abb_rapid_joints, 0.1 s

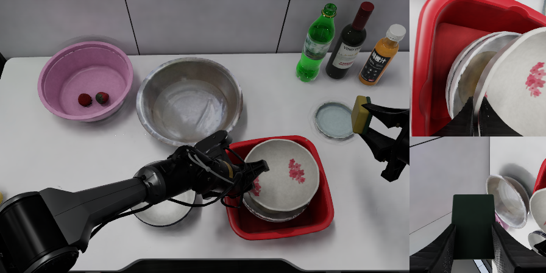R joints -20 61 -47 66 54 26, 307 -256 310, 76 50 -42, -52 8 -85, 35. L joints -53 107 -71 -16 28 -56, 261 -71 110, 18 -48 -86, 26 -82 51, 4. Camera 2 1 846, 45 3 -89, 2 -100 -2
T_ROB_R: MoveAbsJ [-19.6,61.3,-47.0,65.9,54.2,26.0], vmax, fine, tool0;
T_ROB_R: g_MoveTo 34.5;
T_ROB_L: MoveAbsJ [-52.6,107.1,-70.6,-16.3,28.2,-56.5], vmax, fine, tool0;
T_ROB_L: g_MoveTo 4.2;

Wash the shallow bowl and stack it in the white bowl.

T_ROB_R: g_MoveTo 0.0;
T_ROB_L: MoveAbsJ [-52.8,108.1,-70.7,-17.1,28.9,-55.3], vmax, fine, tool0;
T_ROB_L: g_MoveTo 17.4;
